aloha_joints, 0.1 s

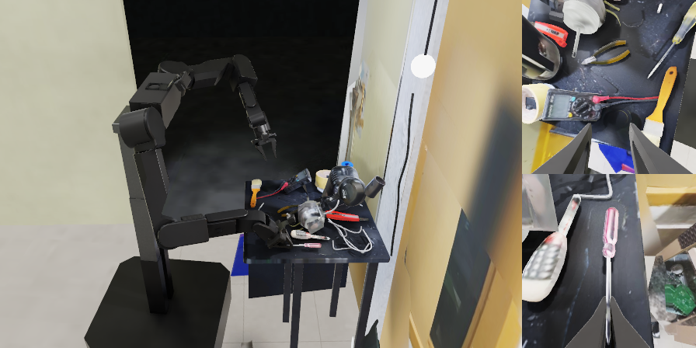R joints -17 24 30 -83 -30 -16 41, 513 -221 25, 71 9 -70, 14 -99 1, 3. L joints 75 -51 -101 114 56 2 -44, 402 137 180, 38 -39 -84, -91 -34 -25, 36. Camera 551 -1548 1251, -9 82 -56, 99 11 0
[1.303, -0.887, -1.769, 1.997, 0.979, 0.030, -0.760, 0.36, -0.299, 0.424, 0.522, -1.447, -0.517, -0.280, 0.724, 0.03]

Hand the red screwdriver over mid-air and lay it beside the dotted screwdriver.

[1.303, -0.887, -1.769, 1.997, 0.979, 0.030, -0.760, 0.38, -0.296, 0.418, 0.526, -1.426, -0.521, -0.272, 0.713, 0.00]
